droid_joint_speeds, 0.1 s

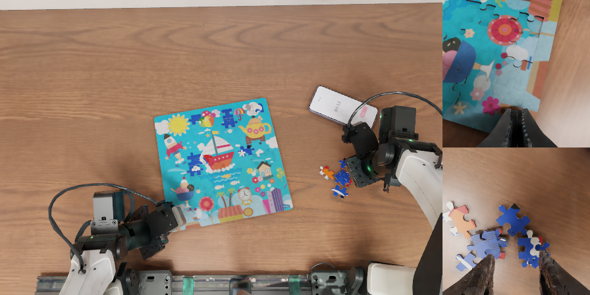R joints -8 87 42 -35 -3 -31, 263 -281 50, 19 2 -98, 37 -93 5, 36. L joints 2 55 4 -21 38 61, 138 157 20, 28 -60 -75, -90 -43 1, 0. Camera 27 30 890, 33 1 -95, 0 -100 -2

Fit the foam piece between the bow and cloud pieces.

[-0.10, 0.05, -0.01, 0.02, 0.02, -0.11, 0.61, 0.00, 0.00, 0.00, 0.00, 0.00, 0.00, 1.00]
